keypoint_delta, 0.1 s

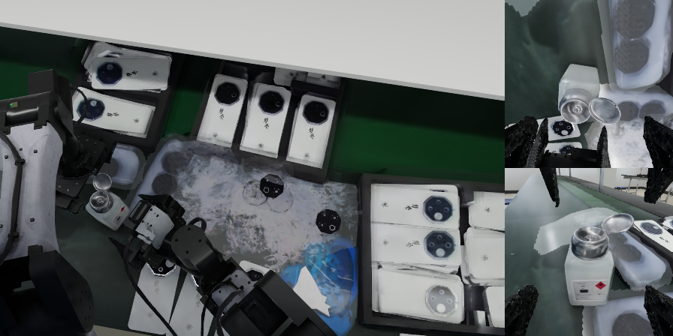R -230 875 243, -84 20 50, 51 -1 86, 94. L -288 808 293, 0 100 -1, 38 1 93, 94. Camera 951, 0 93 37, 100 0 0

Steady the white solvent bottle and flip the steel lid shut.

R480510510503509503506512501 L500500500500500500500500500
